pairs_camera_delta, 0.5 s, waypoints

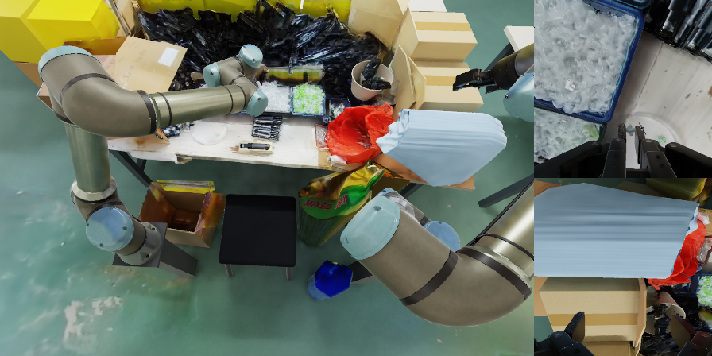R 558 -246 728, 0 -4 100, -100 -4 0, 88. L -156 -289 1117, -34 33 88, 25 93 -26, 12. Camera 972, -1 -44 -90

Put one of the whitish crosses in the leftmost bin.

L: position x=-55 y=-61 z=-22 rotation rx=+8.0 ry=-2.0 rz=-12.8 grip=-12
